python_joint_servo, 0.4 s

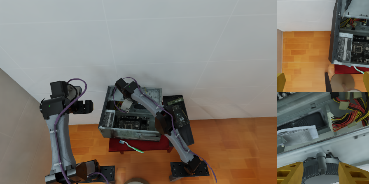R joints 41 142 139 -73 16 -112, 432 46 223, 37 -6 -93, 46 88 13, 37. L joints 12 76 98 -83 7 11, 274 308 428, 48 -2 -88, -1 -100 2, 93. Camera -118 16 1108, 57 -1 -82, -5 -100 -2
right.servo_j([0.721, 2.474, 2.420, -1.267, 0.285, -1.956])
right.gripper.move(0.037)
left.servo_j([0.209, 1.331, 1.706, -1.454, 0.120, 0.190])
left.gripper.move(0.093)

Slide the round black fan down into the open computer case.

right.servo_j([0.707, 2.494, 2.422, -1.231, 0.281, -1.970])
right.gripper.move(0.038)
